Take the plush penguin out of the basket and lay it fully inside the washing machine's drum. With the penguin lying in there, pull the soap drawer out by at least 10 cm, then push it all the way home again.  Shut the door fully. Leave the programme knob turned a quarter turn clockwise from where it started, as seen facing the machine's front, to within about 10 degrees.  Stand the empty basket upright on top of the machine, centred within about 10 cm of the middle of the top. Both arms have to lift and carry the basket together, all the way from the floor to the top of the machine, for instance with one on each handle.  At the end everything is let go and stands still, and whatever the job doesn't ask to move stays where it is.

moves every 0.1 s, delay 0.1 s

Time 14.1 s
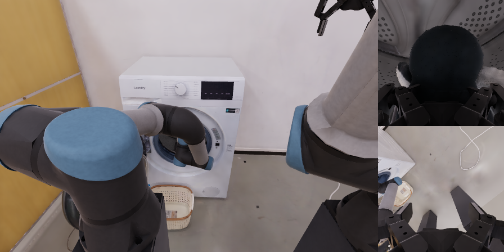C532 R599517383501600502570500429085 L501696518508561579600500490021

L500499499500500500540
L500498499501500500540
L501498500501500500540
L501497500501500500532
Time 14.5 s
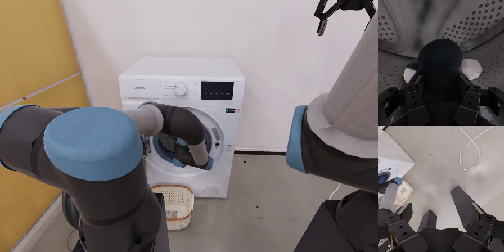C532 R599517383501600502570500429085 L500696518508561579600500490061

L501497500500500500524
L500493498502500500521
L499488496504499500511
L495475491509497500500
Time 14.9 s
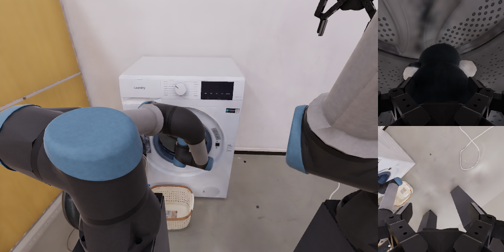C532 R599517383501600502570500429085 L500695517508560580600500491085

L492463486514495500500
L488450478520493499500
L485441471524491499500
L482440455527489500500
